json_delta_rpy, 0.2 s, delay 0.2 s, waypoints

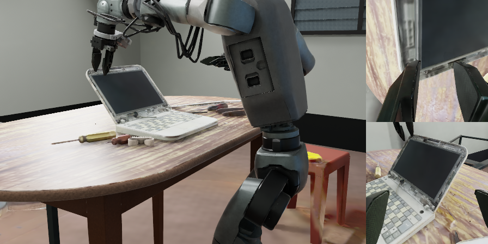R 232 -238 176, 68 73 -5, 73 -68 -1, 81. L 420 63 167, 25 -3 -97, -97 5 -25, 30. Camera -323 907 253, 48 -85 -21, -87 -49 0

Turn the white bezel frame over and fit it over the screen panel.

{"right": {"position": {"x": 0.4, "y": -0.2, "z": -0.3}, "rotation": {"roll": -0.1, "pitch": 0.4, "yaw": -0.1}, "grip": 1.00}, "left": {"position": {"x": -5.6, "y": 2.8, "z": 13.5}, "rotation": {"roll": 1.1, "pitch": 0.4, "yaw": 0.3}, "grip": 0.37}}
